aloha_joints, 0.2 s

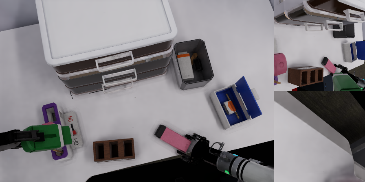R joints -25 112 -114 -70 97 33 71, 215 -147 20, 50 54 -68, -73 68 0, 54. L joints -21 -60 95 78 -120 -92 -4, 279 231 336, -1 -71 -71, -1 -71 71, 33. Camera 159 27 978, 27 -6 -96, -21 -98 0
[-0.367, -1.039, 1.654, 1.353, -2.090, -1.602, -0.076, 0.53, -0.431, 1.959, -1.983, -1.226, 1.685, 0.572, 1.232, 0.86]

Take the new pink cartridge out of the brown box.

[-0.367, -1.039, 1.654, 1.353, -2.090, -1.602, -0.076, 0.00, -0.429, 1.958, -1.977, -1.217, 1.696, 0.577, 1.220, 0.90]
